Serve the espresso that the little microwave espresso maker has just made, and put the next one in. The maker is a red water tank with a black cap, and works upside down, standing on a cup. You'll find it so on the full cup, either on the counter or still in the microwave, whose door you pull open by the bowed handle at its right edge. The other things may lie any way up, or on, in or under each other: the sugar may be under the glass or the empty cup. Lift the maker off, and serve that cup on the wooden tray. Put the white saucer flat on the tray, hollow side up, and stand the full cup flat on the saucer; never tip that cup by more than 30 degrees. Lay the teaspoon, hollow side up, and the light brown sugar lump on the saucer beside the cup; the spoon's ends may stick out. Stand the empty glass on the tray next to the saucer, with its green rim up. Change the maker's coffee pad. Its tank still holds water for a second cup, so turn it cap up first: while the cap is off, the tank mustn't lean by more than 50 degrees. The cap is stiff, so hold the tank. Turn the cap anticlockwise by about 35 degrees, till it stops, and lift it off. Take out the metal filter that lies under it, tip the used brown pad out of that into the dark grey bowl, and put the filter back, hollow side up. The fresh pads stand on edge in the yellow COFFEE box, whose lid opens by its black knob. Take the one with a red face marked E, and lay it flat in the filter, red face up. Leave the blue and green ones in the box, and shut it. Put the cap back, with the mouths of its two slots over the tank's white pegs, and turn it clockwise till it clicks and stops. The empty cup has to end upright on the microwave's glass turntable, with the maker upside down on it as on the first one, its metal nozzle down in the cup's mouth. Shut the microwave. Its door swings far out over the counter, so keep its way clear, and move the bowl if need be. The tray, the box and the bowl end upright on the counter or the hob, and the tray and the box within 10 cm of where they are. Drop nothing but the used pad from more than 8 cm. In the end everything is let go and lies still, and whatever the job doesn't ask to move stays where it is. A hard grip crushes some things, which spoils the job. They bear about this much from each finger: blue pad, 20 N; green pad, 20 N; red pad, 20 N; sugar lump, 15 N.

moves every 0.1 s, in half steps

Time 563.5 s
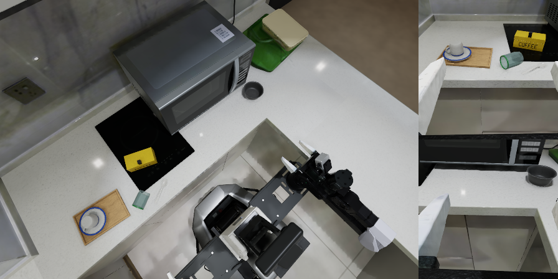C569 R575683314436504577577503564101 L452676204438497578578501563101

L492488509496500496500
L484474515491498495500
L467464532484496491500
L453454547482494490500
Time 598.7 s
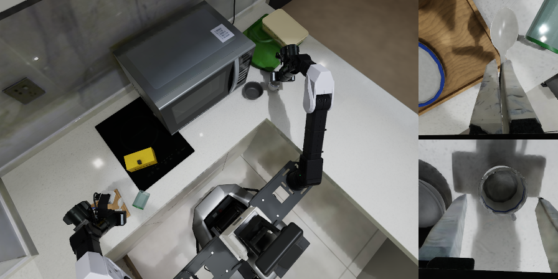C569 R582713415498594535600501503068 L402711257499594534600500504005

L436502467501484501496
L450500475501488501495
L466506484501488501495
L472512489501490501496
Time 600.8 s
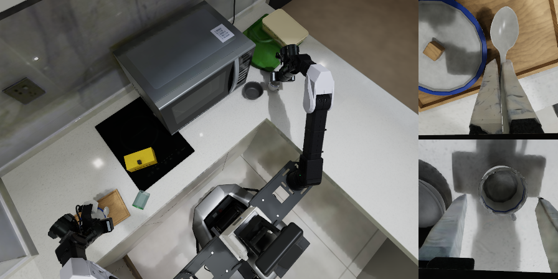C569 R582713415498594535600501503068 L388718249494594533598499520005

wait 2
L484500497
L467500492
L458506490
L465514491
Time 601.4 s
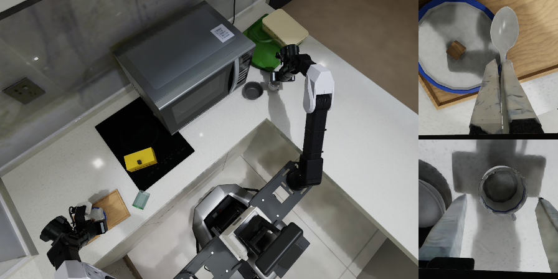C569 R582713415498594535600501503068 L382717248493594533598500521005

L473514495
L486516498
L496520502
L501522501
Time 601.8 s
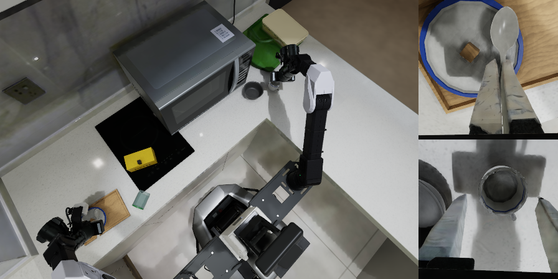C569 R582713415498594535600501503068 L379719248492594533598501521005

L504522501
L506522500
L506522500
L506520500
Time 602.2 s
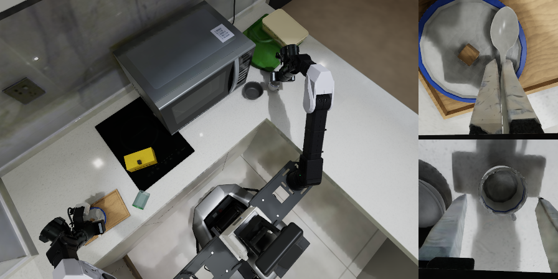C569 R582713415498594535600501503068 L379722247492594533598501521005

L506514500500502497514
L506510502500502497515
L504508501500500497511
L504508501
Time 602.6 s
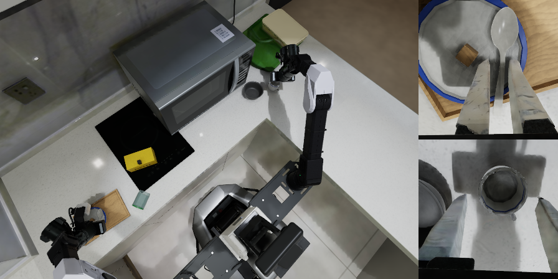C569 R582713415498594535600501503068 L379723247493594533598500521018

L504506501
L504506501
L504504501
hold
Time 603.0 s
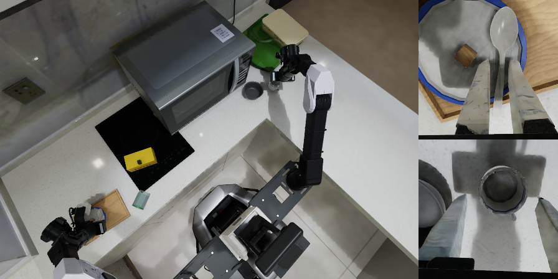C569 R582713415498594535600501503068 L379723247493594533598500521018

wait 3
L502478494
L502456489
L497450492503488503500
L490452494503476505500
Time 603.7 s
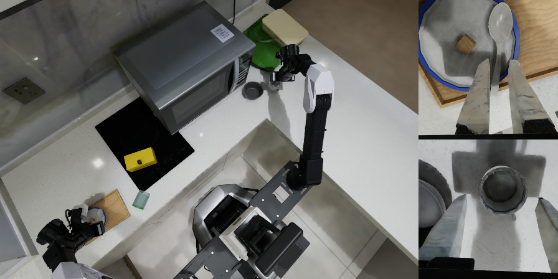C569 R582713415498594535600501503068 L380718246493594533596498526018

L493472496502470504505
L494486498502466504505
L493492499502466504514
L493492502502466504511
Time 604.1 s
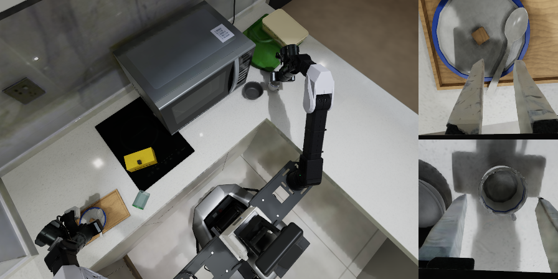C569 R582713415498594535600501503068 L378715245483593531586499551030

L492492503502466504506
L493492502502466504500
L493492502502466504500
L493492502502466507500
